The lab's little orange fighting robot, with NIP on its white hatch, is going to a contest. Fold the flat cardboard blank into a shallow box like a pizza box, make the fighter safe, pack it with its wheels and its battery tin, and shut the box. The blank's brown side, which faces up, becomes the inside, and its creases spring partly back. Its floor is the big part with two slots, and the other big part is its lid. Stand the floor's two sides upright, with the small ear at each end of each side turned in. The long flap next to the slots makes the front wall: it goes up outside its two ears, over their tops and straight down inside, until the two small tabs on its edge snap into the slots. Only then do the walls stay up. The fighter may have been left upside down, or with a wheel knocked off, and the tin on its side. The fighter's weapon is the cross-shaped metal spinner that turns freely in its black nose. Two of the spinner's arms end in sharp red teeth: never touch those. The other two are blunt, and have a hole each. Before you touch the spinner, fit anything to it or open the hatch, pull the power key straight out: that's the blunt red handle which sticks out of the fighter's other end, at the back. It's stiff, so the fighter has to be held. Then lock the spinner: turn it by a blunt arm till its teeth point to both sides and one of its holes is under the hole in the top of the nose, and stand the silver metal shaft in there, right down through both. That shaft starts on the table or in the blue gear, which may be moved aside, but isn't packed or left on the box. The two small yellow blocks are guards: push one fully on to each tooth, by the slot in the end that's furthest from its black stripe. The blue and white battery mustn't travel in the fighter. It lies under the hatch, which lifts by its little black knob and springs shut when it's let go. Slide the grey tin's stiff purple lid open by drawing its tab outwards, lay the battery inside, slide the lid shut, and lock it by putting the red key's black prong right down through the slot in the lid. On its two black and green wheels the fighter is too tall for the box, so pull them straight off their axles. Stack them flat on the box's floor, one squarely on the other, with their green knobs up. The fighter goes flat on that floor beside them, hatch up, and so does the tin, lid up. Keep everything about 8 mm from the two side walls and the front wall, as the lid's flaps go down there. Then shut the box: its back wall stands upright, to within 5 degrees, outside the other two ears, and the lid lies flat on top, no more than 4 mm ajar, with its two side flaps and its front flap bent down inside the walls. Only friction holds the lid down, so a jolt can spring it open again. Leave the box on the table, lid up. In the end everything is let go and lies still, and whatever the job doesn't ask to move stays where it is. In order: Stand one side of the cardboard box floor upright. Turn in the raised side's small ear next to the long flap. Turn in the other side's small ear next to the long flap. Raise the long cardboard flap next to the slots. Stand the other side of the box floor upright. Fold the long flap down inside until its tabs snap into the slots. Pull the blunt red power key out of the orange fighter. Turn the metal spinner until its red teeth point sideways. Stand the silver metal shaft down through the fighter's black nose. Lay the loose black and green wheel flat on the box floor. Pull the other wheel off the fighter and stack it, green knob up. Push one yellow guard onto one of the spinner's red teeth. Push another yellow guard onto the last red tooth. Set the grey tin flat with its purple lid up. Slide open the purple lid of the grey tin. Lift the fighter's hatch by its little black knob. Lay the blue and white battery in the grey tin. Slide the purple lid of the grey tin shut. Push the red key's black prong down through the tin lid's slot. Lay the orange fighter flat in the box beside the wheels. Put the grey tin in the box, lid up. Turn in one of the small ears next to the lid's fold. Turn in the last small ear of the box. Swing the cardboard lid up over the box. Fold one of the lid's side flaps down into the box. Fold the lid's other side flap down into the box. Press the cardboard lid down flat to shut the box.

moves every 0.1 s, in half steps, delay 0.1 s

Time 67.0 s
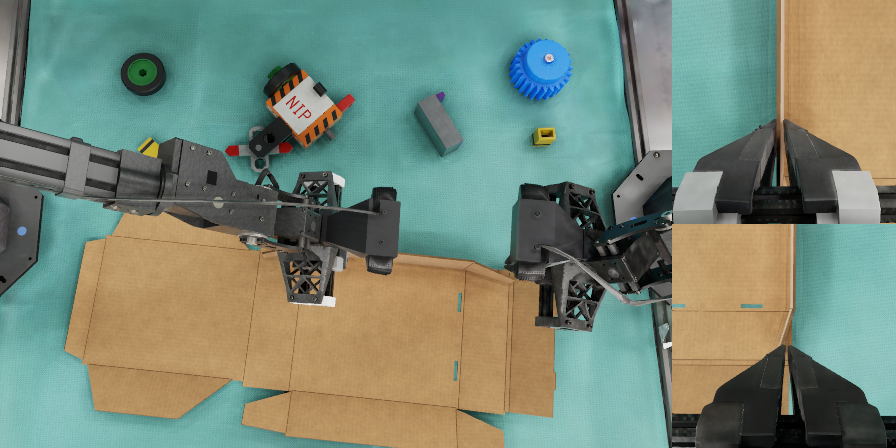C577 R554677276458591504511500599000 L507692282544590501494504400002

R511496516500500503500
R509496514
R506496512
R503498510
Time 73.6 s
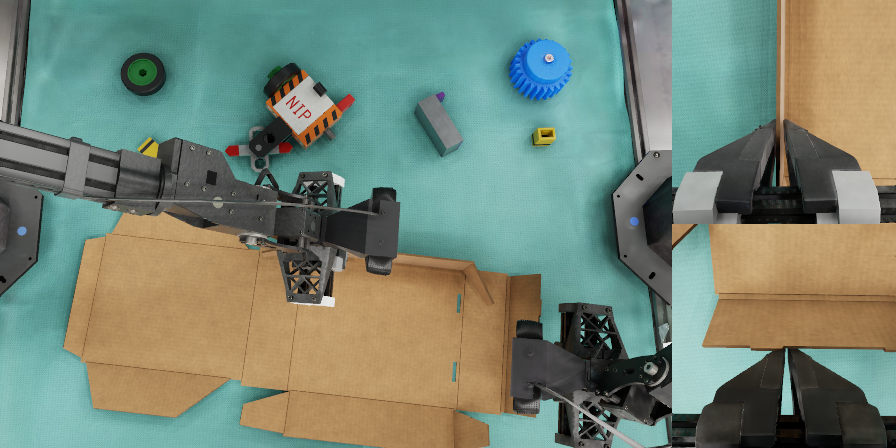C577 R565689246480598504510499599000 L507692282543590501494504400002

R418428504499500514500
R415448504498500513500
R423462503499500512500
R422488505498502509500
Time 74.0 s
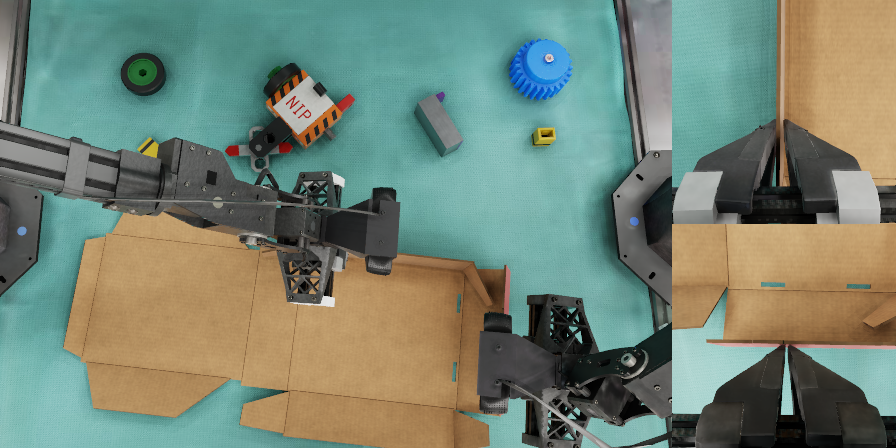C577 R553680247474596504510499599000 L507692282543590501494504400002

R423508503500500507500
R433512503
R456502500
R472494497
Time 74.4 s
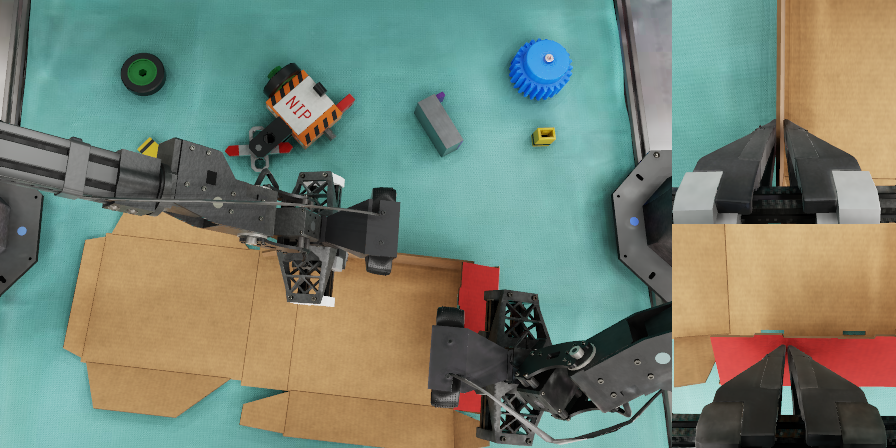C577 R540682248471596504511499599000 L507692282543590501494504400002

R492470494497500500500
R502446494497500498500
R508430493496500495500
R509422492
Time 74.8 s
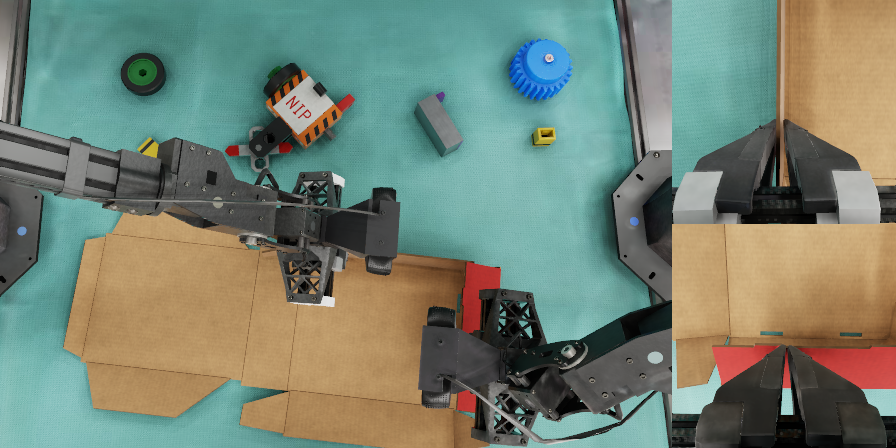C577 R540680248474596505510498599000 L507692282543590501494504400002

R504444495
R498464493
R496478492
R495478494
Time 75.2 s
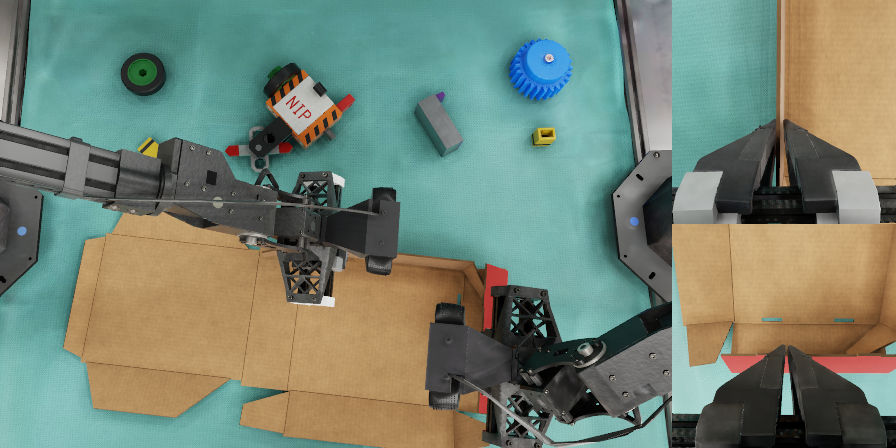C577 R541673248477597504511498599000 L507692282543590501494504400002

R493478492
R493478492
R496484495
R498492496
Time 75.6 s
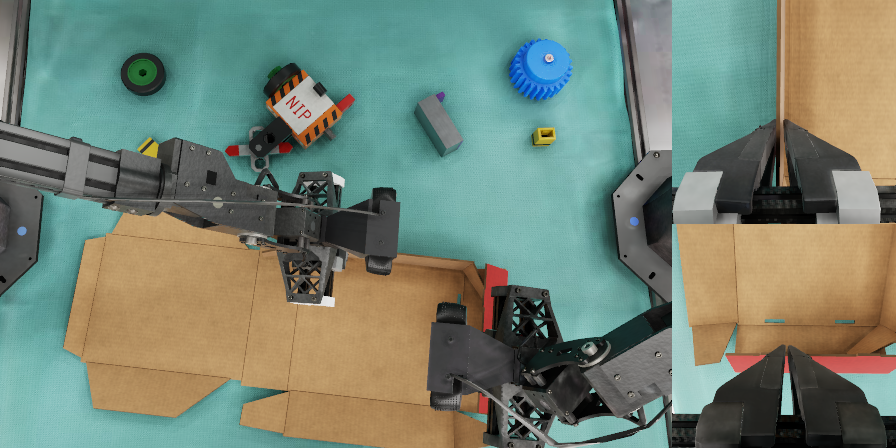C577 R541671248475597503511499599000 L507692282543590501494504400002

R500496497
hold
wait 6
R503500490507486490540
R504496478513474485540
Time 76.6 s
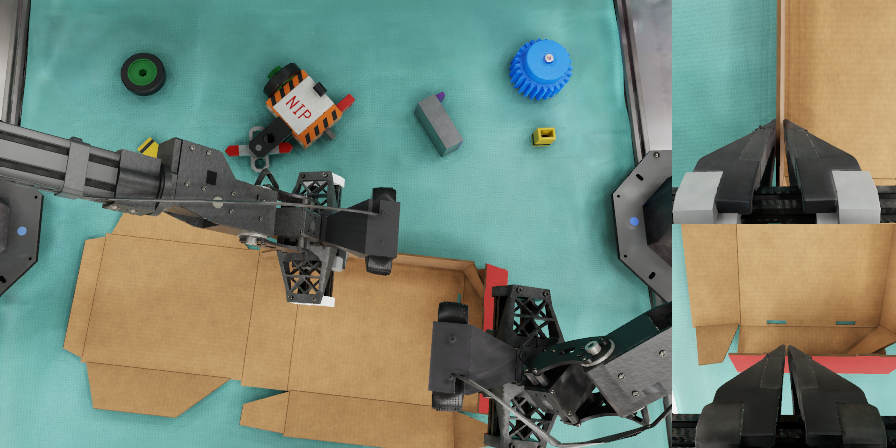C577 R541670248475597503509499600005 L507692282543590501494504400002

R508502469517466480540
R509506467518464479535
R509508467519464477522
R508510469519464477509
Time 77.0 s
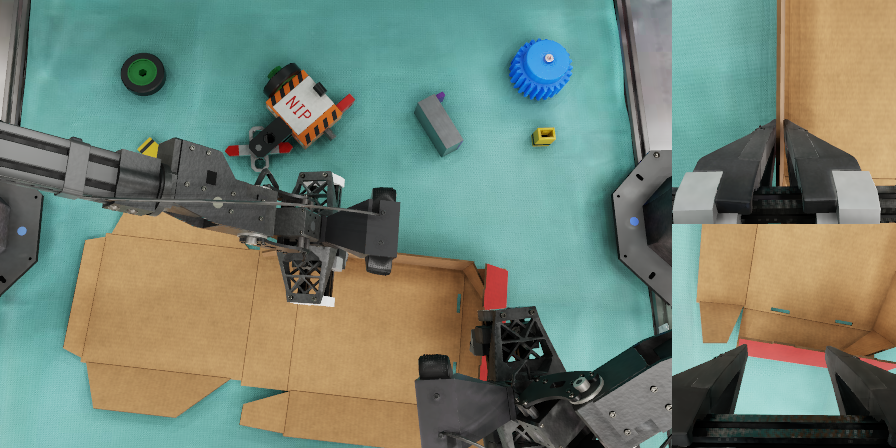C577 R541668243483598508488490599060 L507692282543590501494504400002

R508514469519464477500
R510520470519464477500
R510522470520464480500
R510522470520464480500
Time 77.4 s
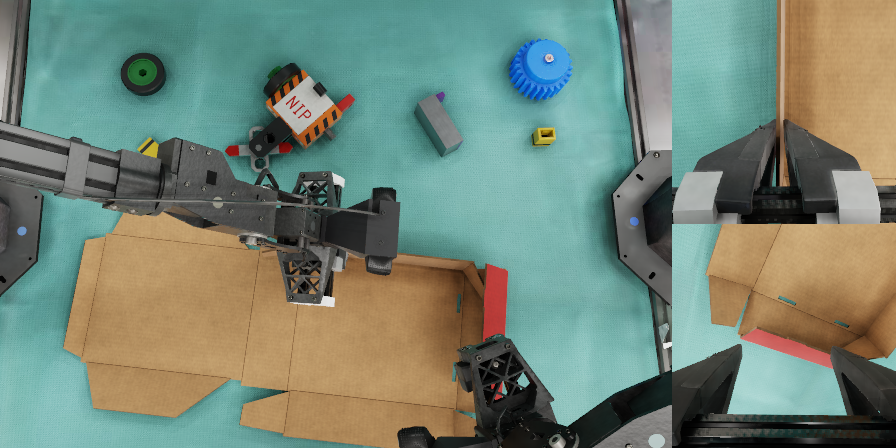C577 R542669238493598516463482591065 L507692282543590501494504400002

R510522470520462480500
R507522470521462478500
R507522470521464478500
R509522472520464480500
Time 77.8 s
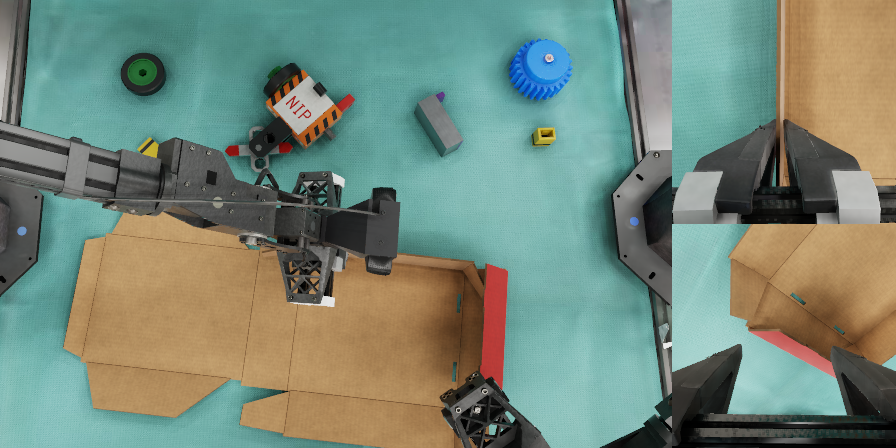C577 R543672233499596526440478577065 L507692282543590501494504400002

R509522472520464480500
R509522472520464480500
R509520472520464480500
R509520472520464480500
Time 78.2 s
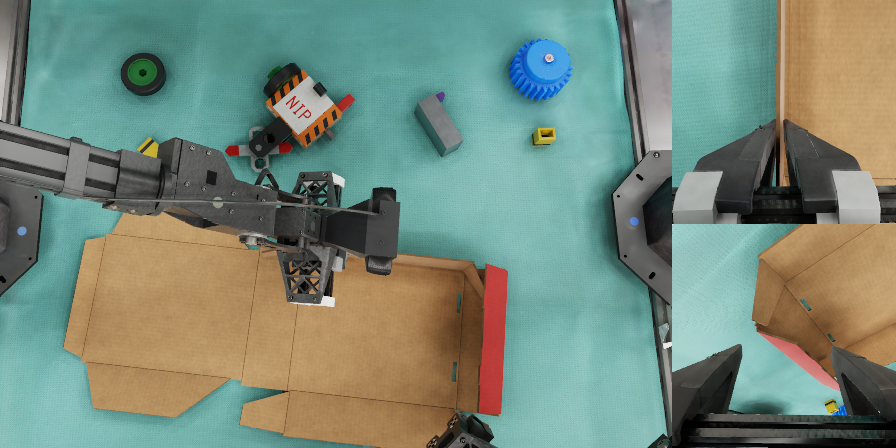C577 R544674229503593536424479561065 L507692282543590501494504400002

R507520473520464480500
R507520473520464480500
R507522473520464480500
R509526472520462480500
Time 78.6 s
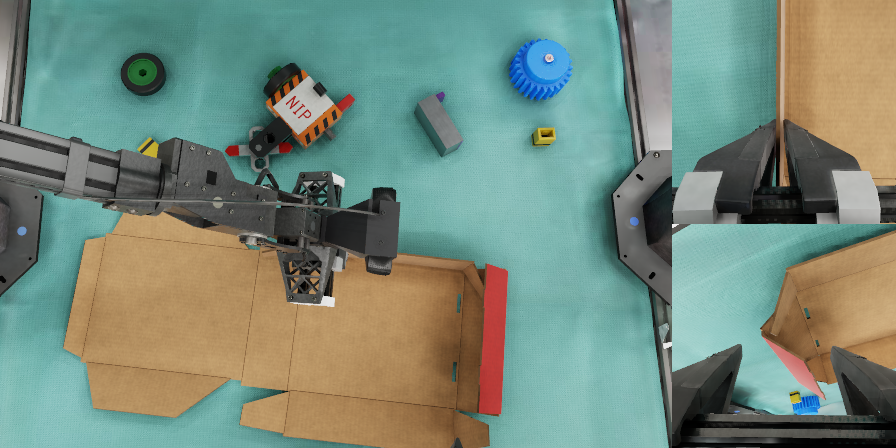C577 R544677223504588548408484536065 L507692282543590501494504400002

R509528474520464483500
R508526479519468484500
R505518486513480489500
R506516489510486490500
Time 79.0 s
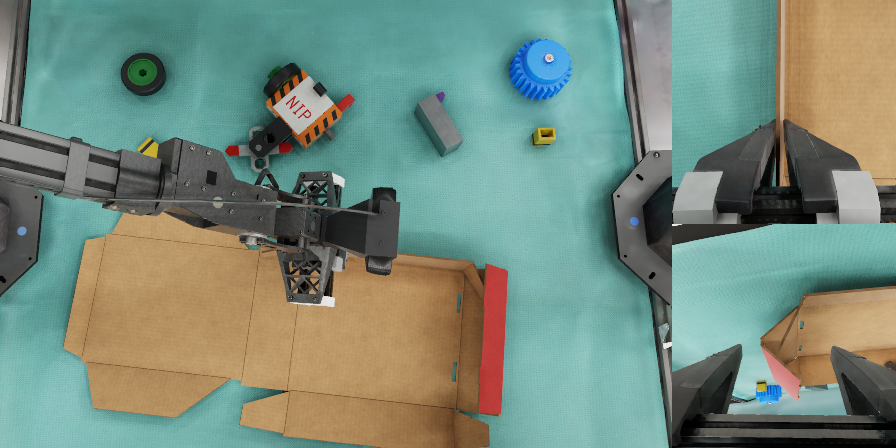C577 R545681219501582557401491514065 L507692282543590501494504400002

R504516491509488492500
R504516491509488492500
R506512492506490495500
R508512493506490495500
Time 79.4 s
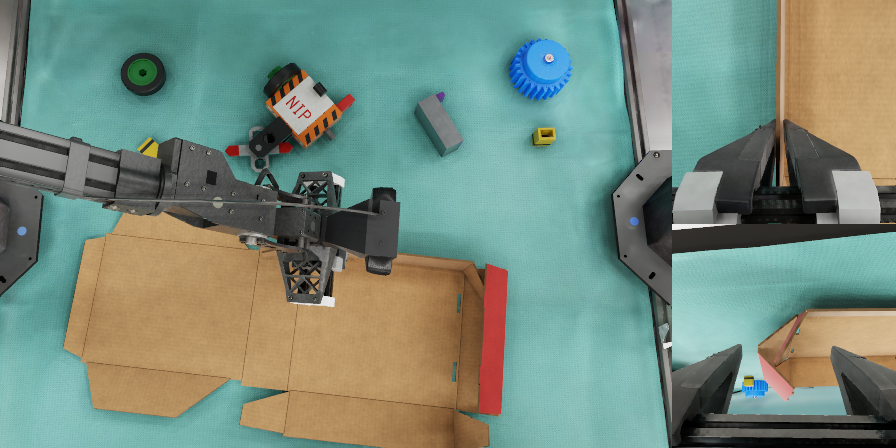C577 R545684217500580561400495506065 L507692282543590501494504400002

R506512492508488493500
R507514490509486492500
R506512492508488493500
R505506496505494496500
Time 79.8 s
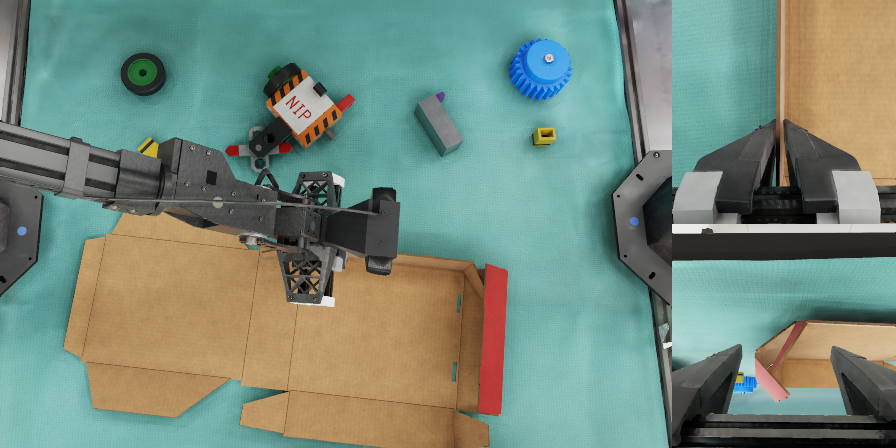C577 R545686215498578563400499499065 L507692282543590501494504400002

R504502501
hold
R503502502
R503502502
hold
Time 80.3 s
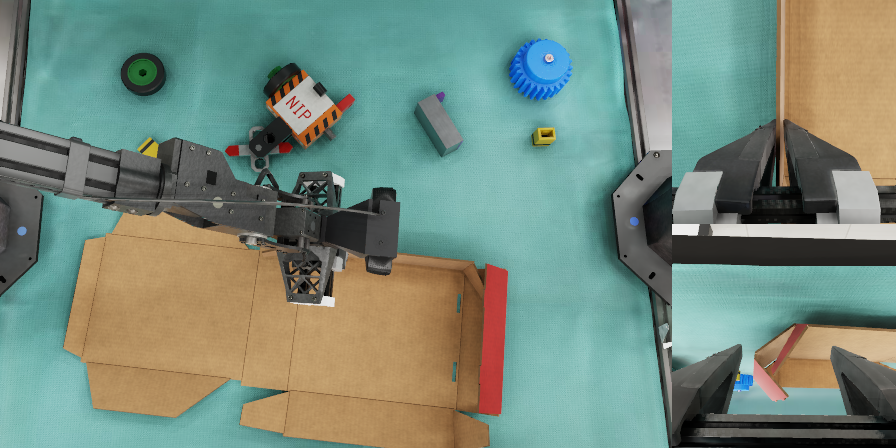C577 R545686215498577564400500497065 L507692282543590501494504400002

hold
hold
R504528508
R505556516
R508576523501502498500
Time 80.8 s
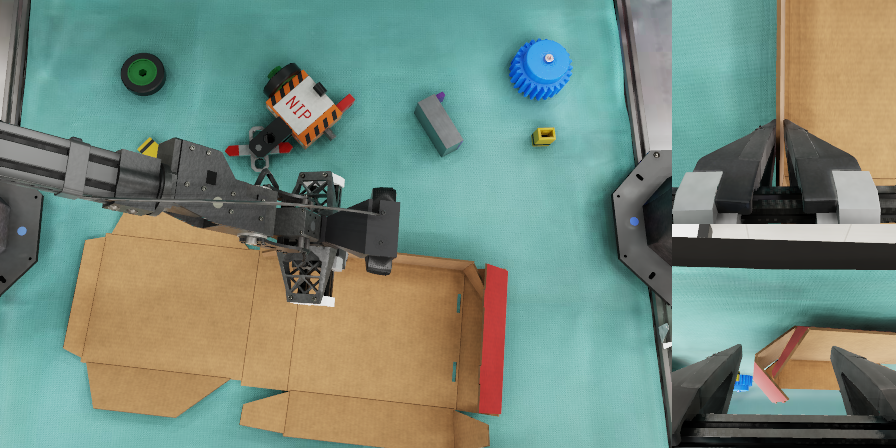C577 R546688215498577564400500496065 L507692282543590501494504400002

R510544540
R510512554
R506478559500504503500
R500452560497506510500
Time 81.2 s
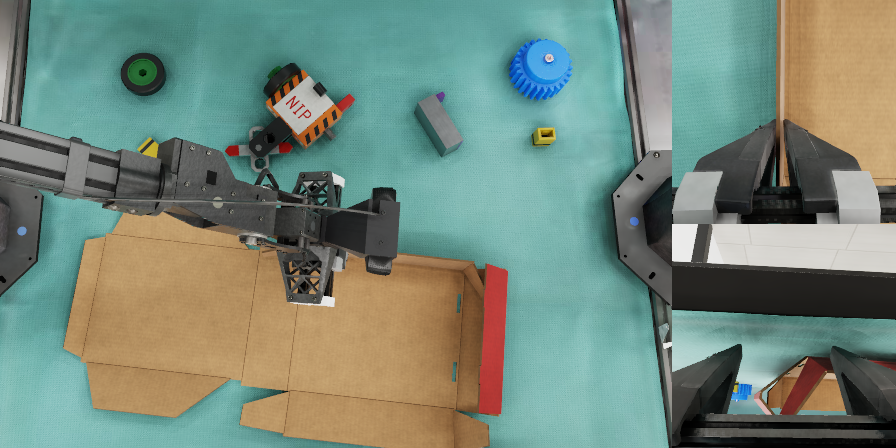C577 R548697221498575566400502495065 L507692282543590501494504400002

R496452559497496508500
R496460559497488500500
R488474553499476494500
R482482549500470493500
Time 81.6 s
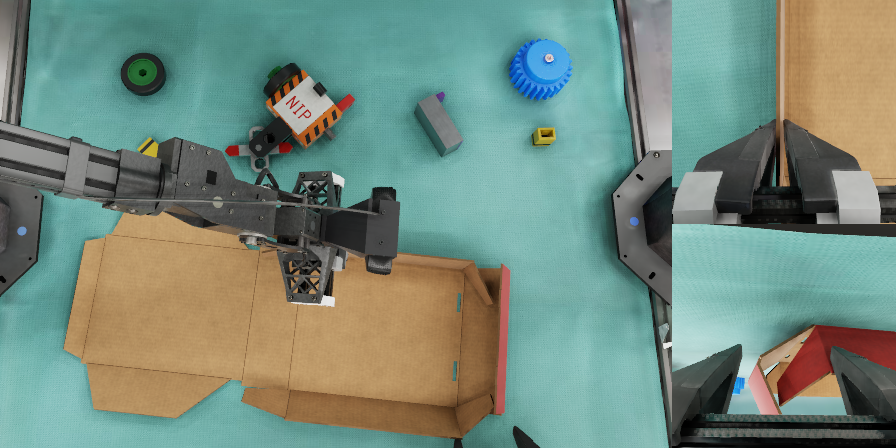C577 R549691229493576564401500488065 L507692282543590501494504400002

R471482536504480481500
R463480530507492468500
R453478527508502462500
R451488526512504459500
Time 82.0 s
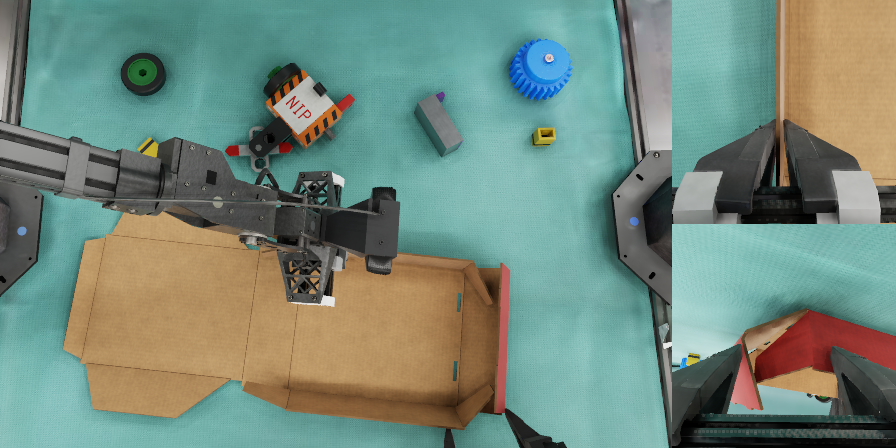C577 R545687232494576565405515473065 L507692282543590501494504400002

R447492525514504461500
R444492526512502464500
R439494525508504476500
R442496524505506486500
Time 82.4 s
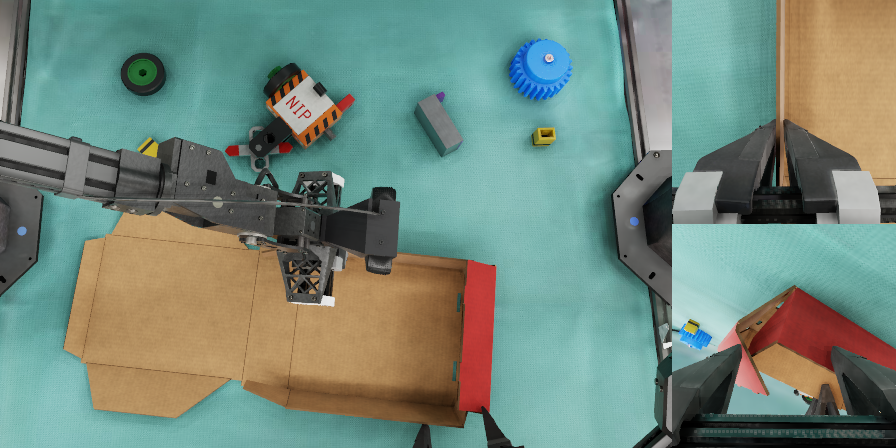C577 R538685233510571570412539473065 L507692282543590501494504400002

R456498522505504494500
R469502519498506513500
R475502517491508528500
R479496515484510538500
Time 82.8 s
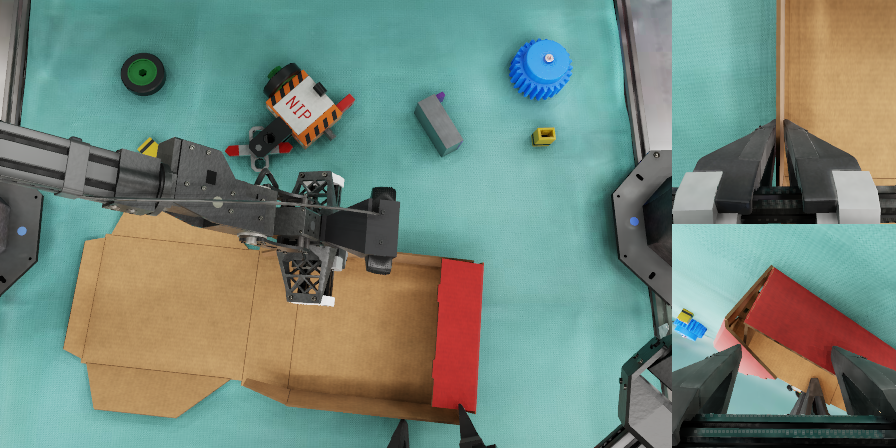C577 R532685234512570571413541474065 L507692282543590501494504400002

R489490512480508540500
R494490511478506541500
R497490510479504539500
R500490510482506534500
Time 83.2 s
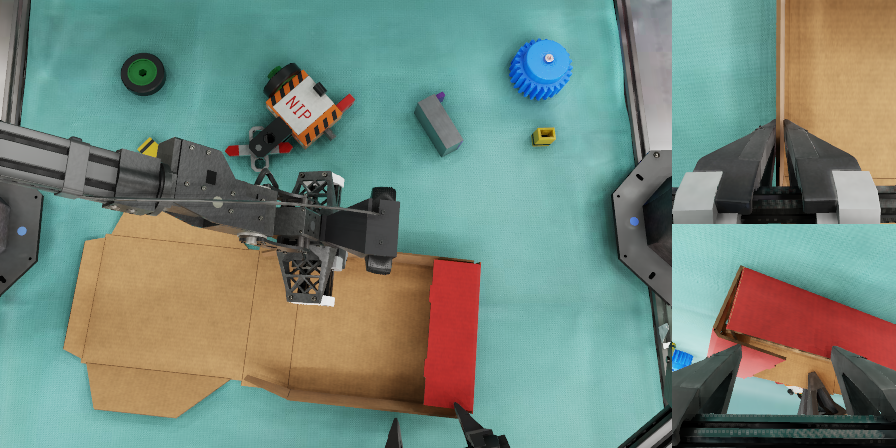C577 R530684234494579561404513474065 L507692282543590501494504400002

R503492510483508530500
R504492511484510528500
R504492511486510529500
R504492511486510529500
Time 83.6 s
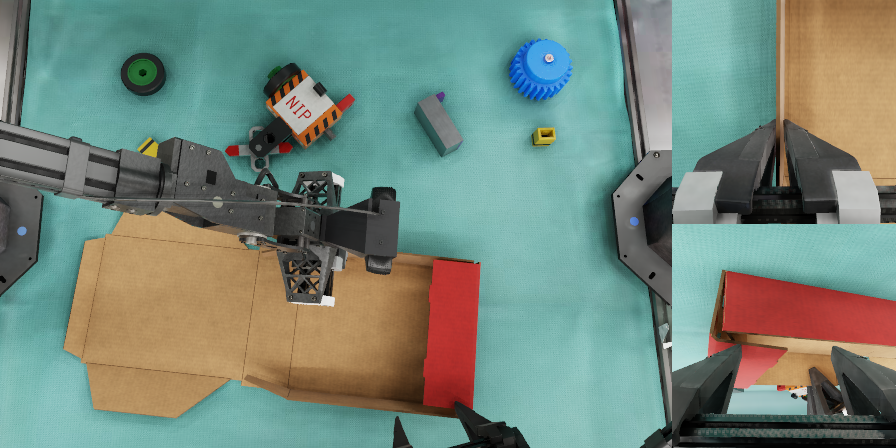C577 R530682235480582553403491478065 L507692282543590501494504400002

R504492511487508528500
R503496510490506517500
R503500510495504506500
R504502508
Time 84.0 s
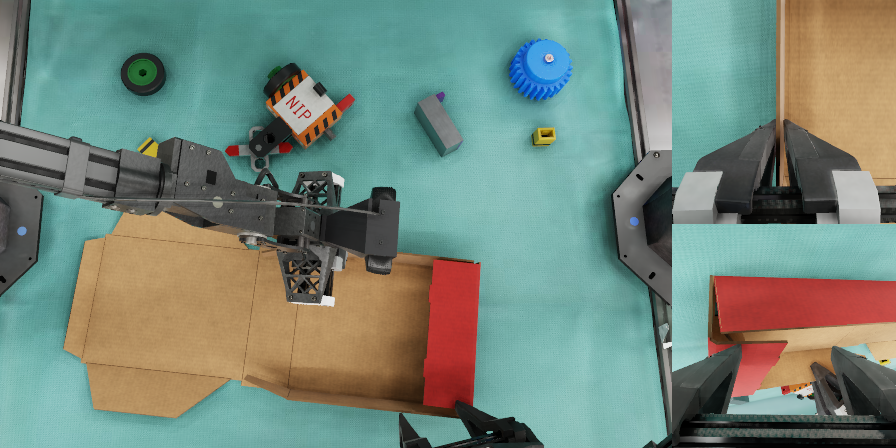C577 R530681235471582549404476482065 L507692282543590501494504400002

R503502510
R503502510
R503502510
R502502507
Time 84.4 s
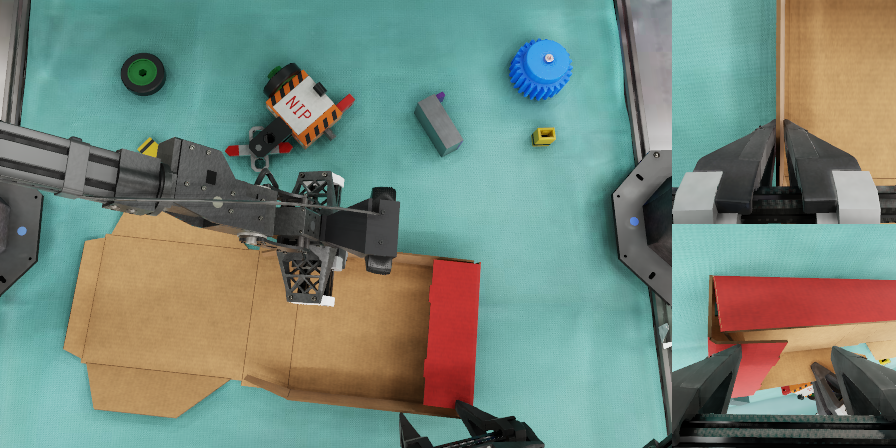C577 R530681235470582549405476483065 L507692282543590501494504400002

R502502504
hold
R500502503
R499506502508496486500
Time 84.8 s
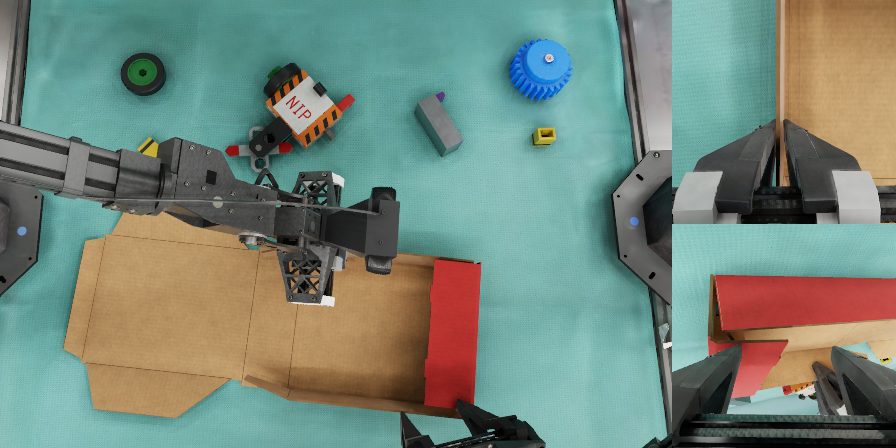C577 R530681236470582549405475483065 L507692282543590501494504400002

R497512500514492471500
R493516500518490461500
R490516500520492460500
R489516504520494460500
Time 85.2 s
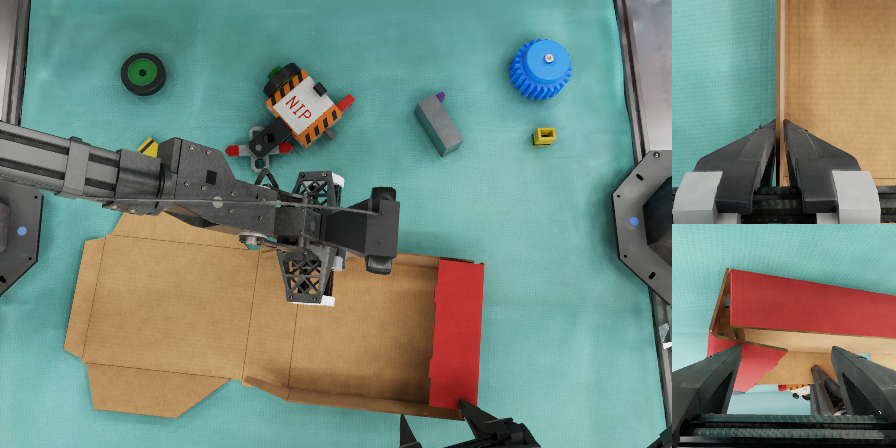C577 R531682235481582554403494476065 L507692282543590501494504400002

R490516507520498460500
R490516510522500459500
R489516514522500459500
R489514522517500470500
